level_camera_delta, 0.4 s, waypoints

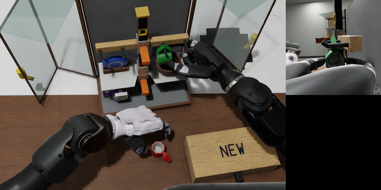R 59 669 453, -96 -27 -3, -5 5 100, 33, tips -27 89 163, -28 145 171, -36 102 114, -47 103 106, -63 105 95. L 31 814 291, 35 87 -36, 81 -9 58, 52, tips 15 99 155, 12 170 153, 27 113 100, 43 111 100, 65 111 101. Camera 858, 0 89 46, 100 0 0

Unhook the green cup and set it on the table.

R499499499501500500483t500500500i500499500 L498498501499499500507t500500500i500499500
